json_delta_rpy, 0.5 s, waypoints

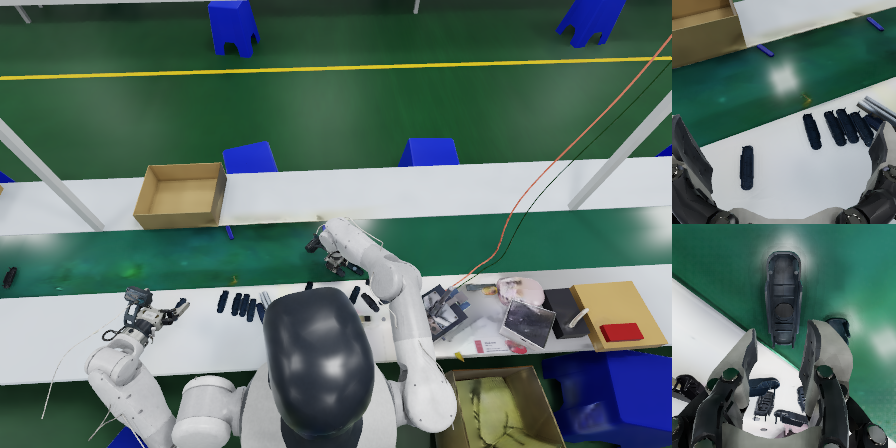R 527 -74 35, 1 0 -100, 76 -65 1, 35. L 351 451 247, 90 -34 -28, -35 -94 0, 126. Camera -102 -30 1280, 56 -3 -83, -6 -100 0

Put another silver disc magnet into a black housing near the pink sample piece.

{"right": {"position": {"x": -105.9, "y": -84.1, "z": 21.3}, "rotation": {"roll": 0.1, "pitch": 0.1, "yaw": 0.1}, "grip": 0.27}}
